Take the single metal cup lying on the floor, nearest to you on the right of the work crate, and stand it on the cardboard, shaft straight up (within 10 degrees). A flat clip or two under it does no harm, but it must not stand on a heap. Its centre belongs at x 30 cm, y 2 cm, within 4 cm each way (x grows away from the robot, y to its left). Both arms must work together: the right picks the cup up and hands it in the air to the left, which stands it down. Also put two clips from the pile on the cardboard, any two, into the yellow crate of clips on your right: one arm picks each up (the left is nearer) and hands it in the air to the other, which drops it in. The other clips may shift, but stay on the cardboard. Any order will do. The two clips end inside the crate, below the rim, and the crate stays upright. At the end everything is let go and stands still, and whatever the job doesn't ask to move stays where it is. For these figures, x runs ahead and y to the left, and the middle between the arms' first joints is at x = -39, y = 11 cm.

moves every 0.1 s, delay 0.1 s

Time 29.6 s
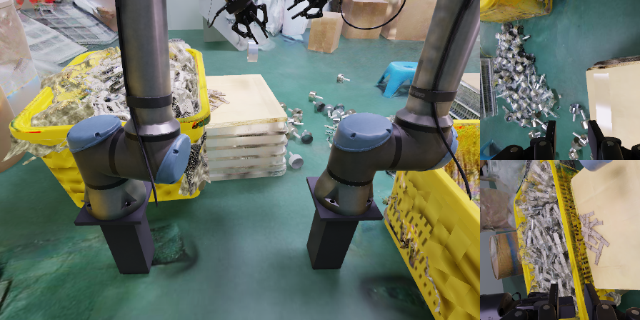C537 R547548536419557514556582490029 L521570519554584500416554491035

L472545528491480516500
L466551532491476518500
L461555534492473520500
L456556535494471521500
L454554534495469521500
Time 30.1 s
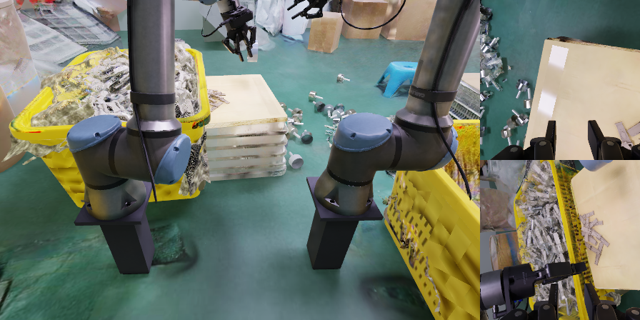C537 R547548536419557514556582490029 L507590532530595504414529457035

L453551532497469521500
L454546531499470520500
L457541528501473519500
L462534524503476516500
L468527519504480514500
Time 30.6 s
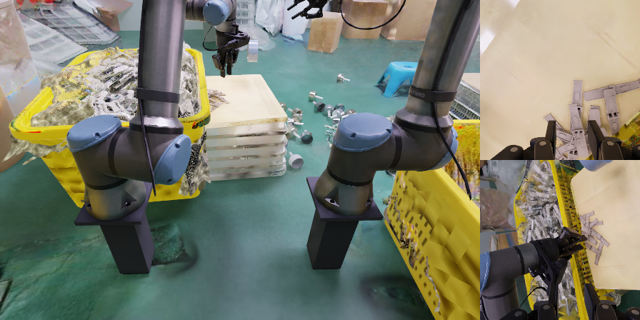C537 R547548536419557514556582490029 L485612547493599508441502419035

L476520514504485510500
L485512509502491507500
L494506504501496503500
L499502501
hold
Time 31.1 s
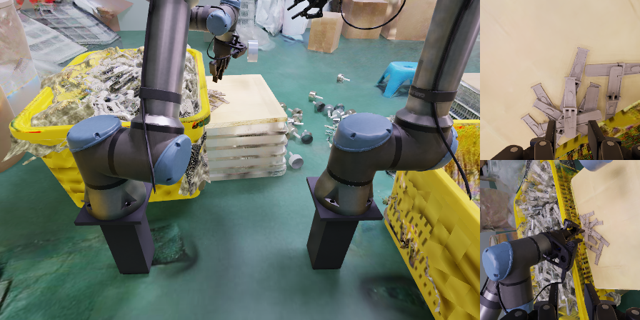C537 R547548536419557514556582490029 L478618551482598510453500412035

hold
hold
L498515501
L493542501
L490553500
L493535500
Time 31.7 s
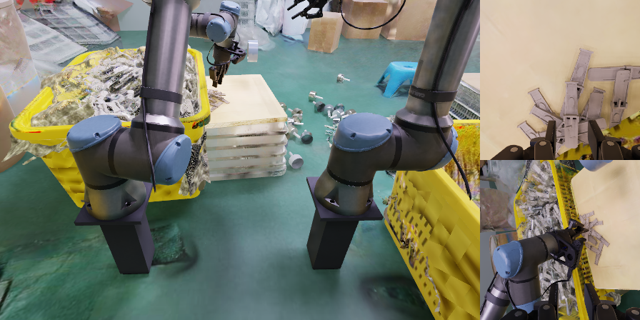C537 R547548536419557514556582490029 L477626551482598510453500412035

L498510500
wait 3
L499501500
L499502500
L499503501
L499504500
L499503500
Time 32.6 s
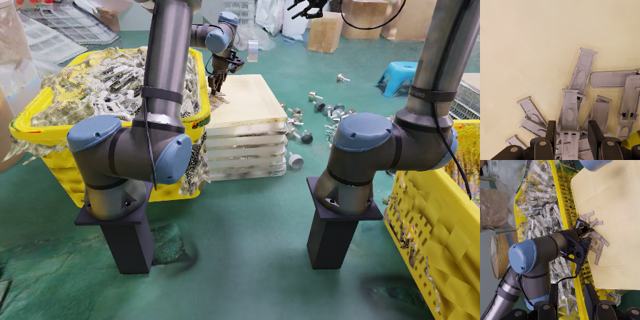C537 R547548536419557514556582490029 L476632551482598510453500412035

L499502500
L499503501
L499504501
L499504500
L499502500
L499503500
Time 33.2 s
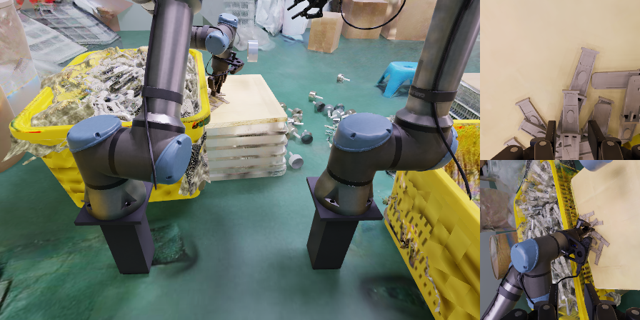C537 R547548536419557514556582490029 L476633551482598510453500412035

L499503500
L499504500
L499504500
L499503500
L499503500
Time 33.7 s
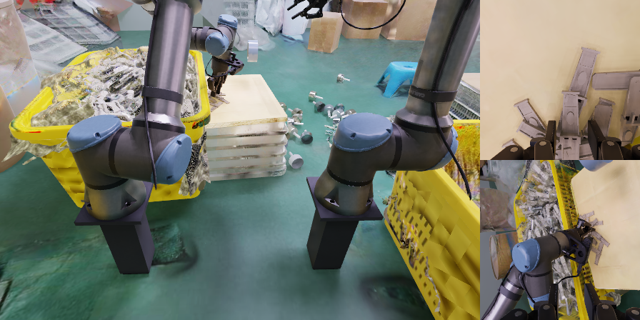C537 R547548536419557514556582490029 L476634551482598510453500412035

L499503500
L500503501
L499503500
L499502500
L499501500
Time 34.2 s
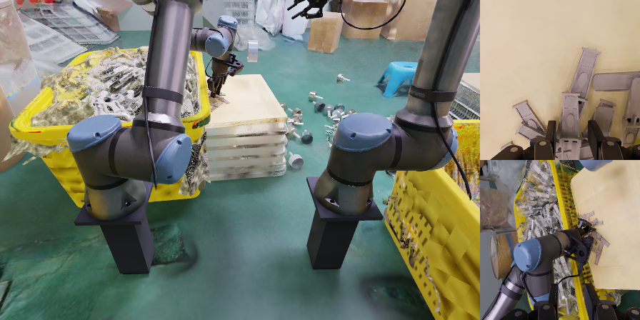C537 R547548536419557514556582490029 L476635551482598510453500412035

L500501500500501500465
L500501500500501500465
L500501500500501500466
L500500500500500500481
L500500500500500500483
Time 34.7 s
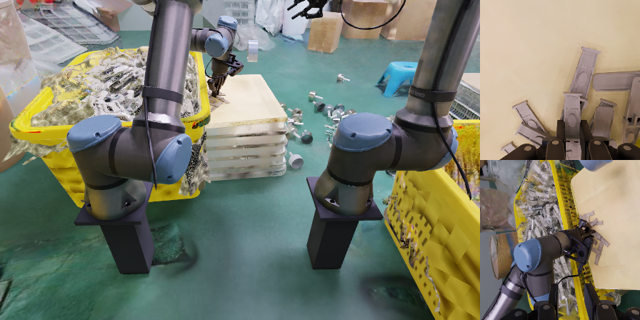C537 R547548536419557514556582490029 L476635551482598510452500412017

L500500500500500500483
L500500500500500500483
L504488500
L509475500
L519457497499497495490
L526449494498494491490
L530447490497490486490
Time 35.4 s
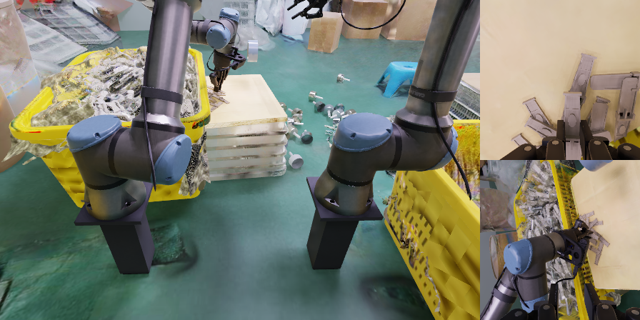C537 R547548536419557514556582490029 L481624550486599507455501411017

L530451489497489485490
L530453488497488483490
L530453488497488483490
L530453488497488483490
L530453487497488483490
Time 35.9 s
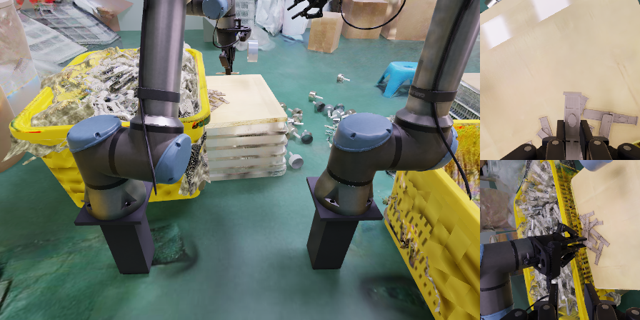C537 R547548536419557514556582490029 L495603544511599501473504404017

L529453488497488483490
L529452487497488484490
L529452488497489484490
L530452487497489484490
L530453488497489483490
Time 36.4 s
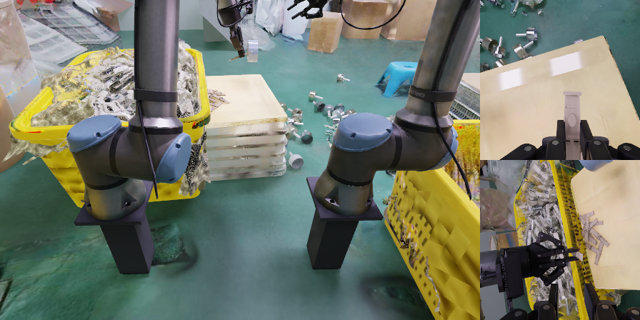C537 R547548536419557514556582490029 L507585538534594500491503400017

L530452487497488483490
L518469492498492489490
L507486496499497496490
hold
hold
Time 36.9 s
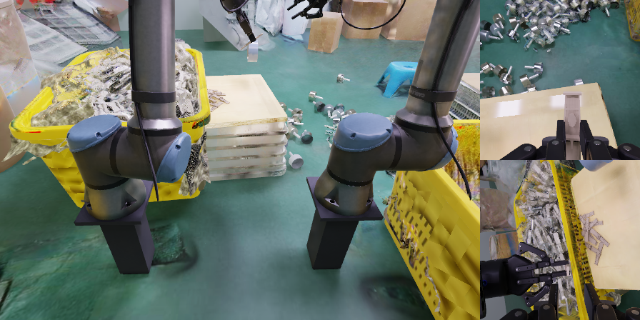C537 R547548536419557514556582490029 L515572535550587501503500400017

hold
hold
R472519501500494500500
R421555498500483500500
R399571492500478500500
R434547492500485500500
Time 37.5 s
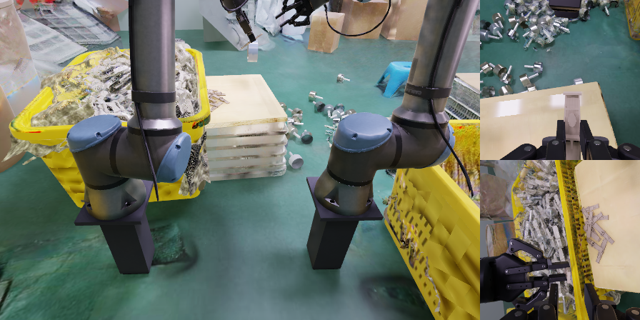C537 R531559536418557504557582497029 L515571535549587501503500400017

R481514496500495500500
hold
hold
hold
hold
R499500500500500500471
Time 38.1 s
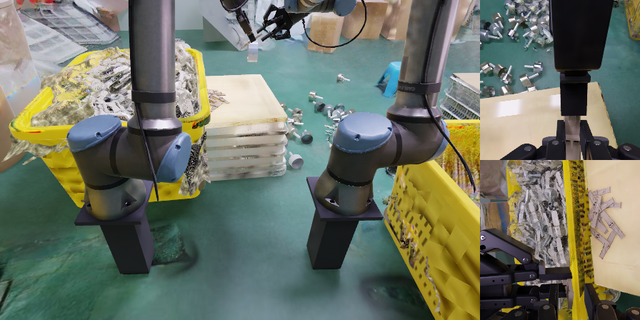C537 R520567535418557497557582502029 L515571535549587501503500400017

R500500500500500500471
R500500500500500500472
R500500500500500500489
hold
hold
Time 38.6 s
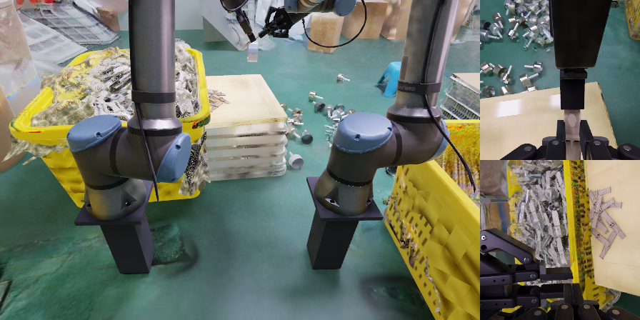C537 R520567535418557497557582502003 L515571534549587501503500400017

L500499501500500500518
L500499501500500500518
L500499500500500499518
L500501500500500499511
hold
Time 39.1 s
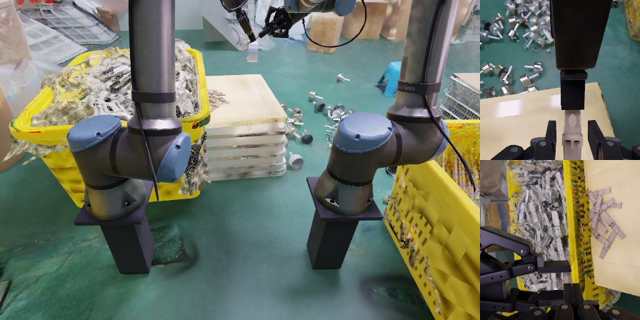C537 R520567535418557497557582502003 L515571535550587501503500400035

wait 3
R506501501500501499497
R523503504501504497497
R550505507501508494497
R578508508502513491497
R603510505501516488497
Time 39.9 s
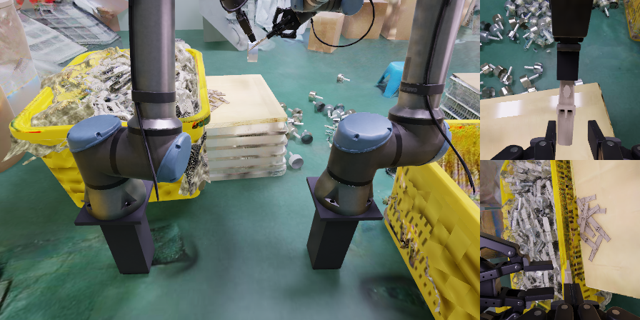C537 R536569537422562505562578497003 L515571535550587501503500400035

R623513496500520485497
R640513483499522483497
R651514466497524482497
R599508473498515488497
R600508459496516488497
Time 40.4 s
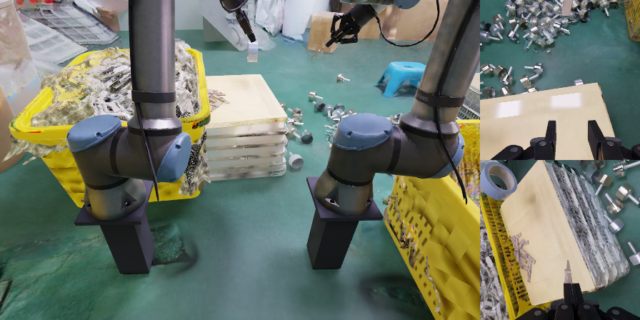C537 R590574530443578524574562475003 L515571535550587501503500400035

R613509439494519486497
R600508445495517488497
R592507433494516488497
R596507412491518487497
R585505421492516489497
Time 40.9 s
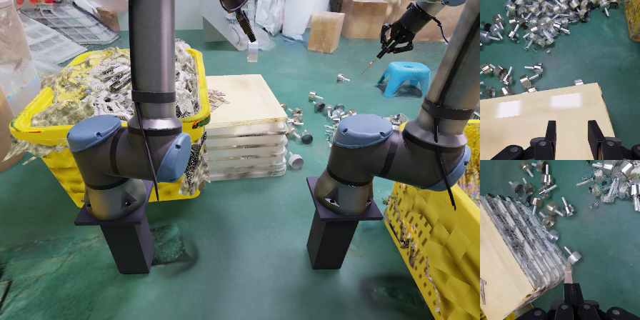C537 R640578499469591528574541447003 L515571535550587501503500400035

R570503416491515490497
R567504399489516490497
R558503410491515491497
R543501411491513492497
R536500403489514493497
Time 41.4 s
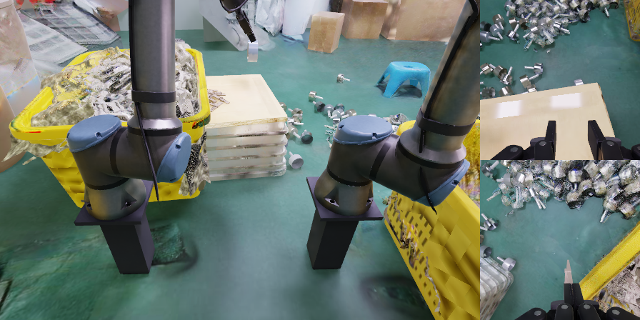C537 R666580462488597520565523427003 L515571535550587501503500400035

R541499372485518492497
R525499389487515494497
R513498408489512496497
R505498431492509497497
R501498458495506499497
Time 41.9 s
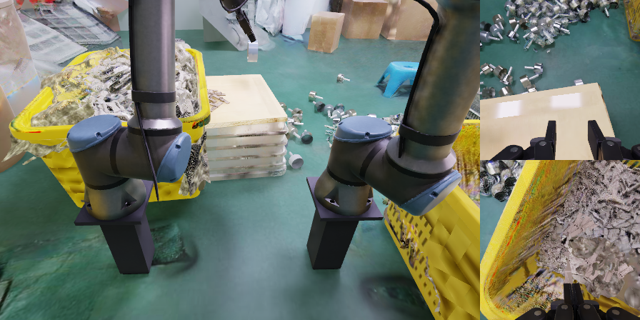C537 R678579416499600503548503412003 L515571535550587501503500400035

R500500482
R500500495
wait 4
R502504501
R506518504
R511538506
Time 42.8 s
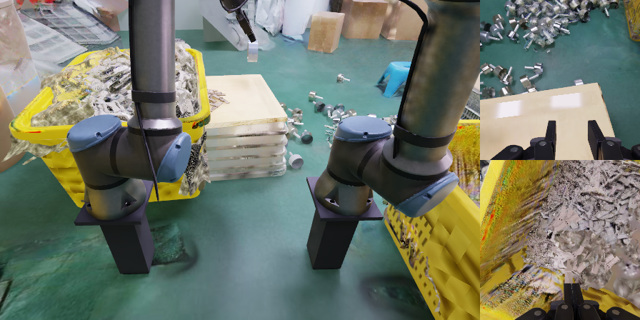C537 R679581409500600500545500411003 L515571535550587501503500400035

R514558508
R514572507
R510581505
R504585502
R497585498
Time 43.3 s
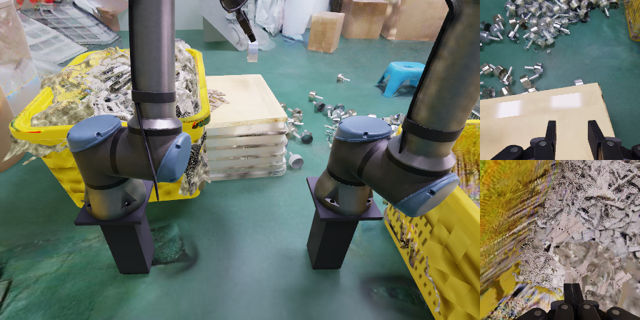C537 R684608412500600500545500411003 L515571535550587501503500400035

R491579495
R486570493
R485557492
R486543493
R490526495
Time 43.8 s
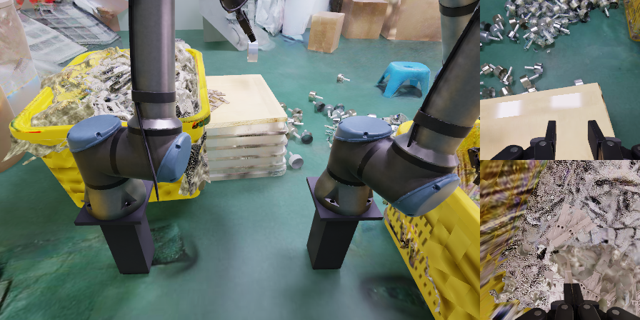C537 R679642409500600500545500411003 L515571535550587501503500400035

R494512497
R498503499
hold
hold
hold
R499501500500500500540
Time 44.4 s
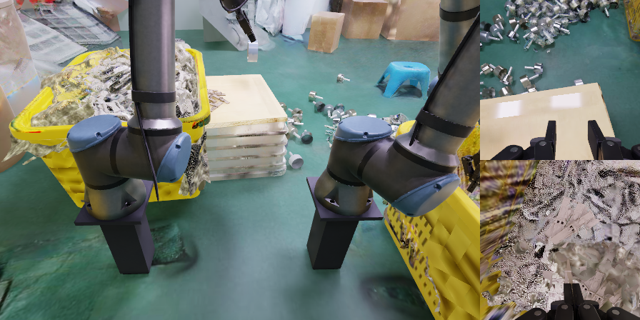C537 R678645409500600500545500411003 L515571535550587501503500400035

R499500500500500500540
R495488504500498500540
R492475508500496500540
R487457513500493500540
R485448516500492500540
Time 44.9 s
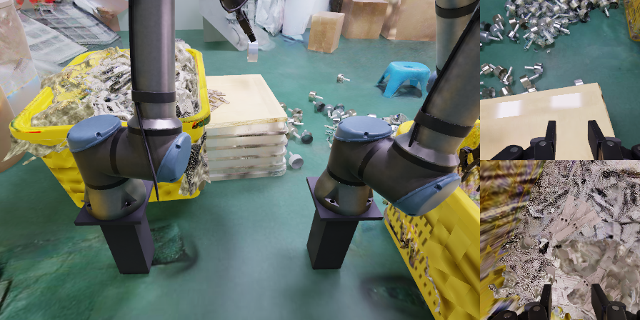C537 R676640410500600500548500412049 L515571535550587501503500400035

R483442519500492499532
R483443519501492499519
R482444520501492499506
R482444521501491500500
R481444523500492500500
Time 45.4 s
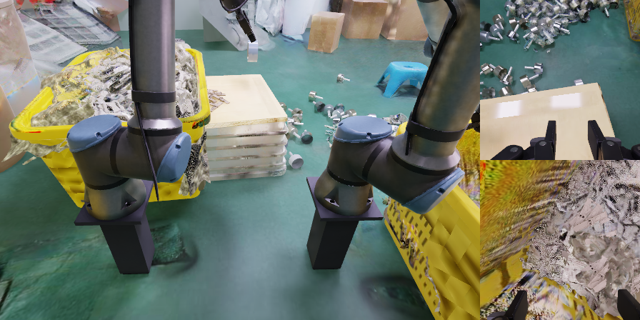C537 R668615419500600500559500419087 L515571535550587501503500400035

R481445523500492500500
R480446524500492500500
R480446524500491499500
R479446525500492499500
R479446525501492499500
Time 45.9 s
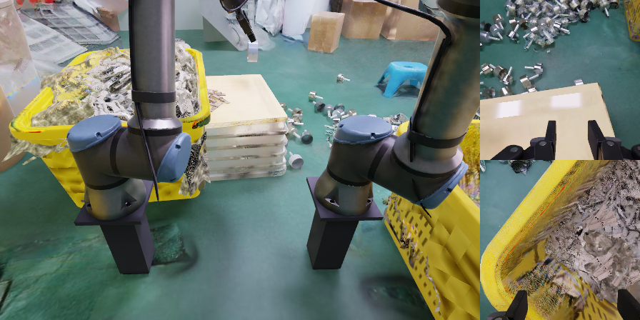C537 R659590429500600499569500428087 L515571535550587501503500400035

R487466516501495500500
R495485507
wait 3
R501501504
R502507515501497501500
R503517532501494501500
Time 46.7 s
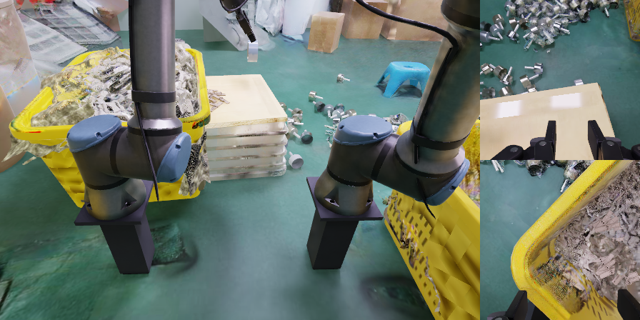C537 R655579435500600500573500432087 L515571535550587501503500400035

R502527549502491502500
R499537564503489502500
R494547574504486503500
R486556583504484503500
R476564588504482503500
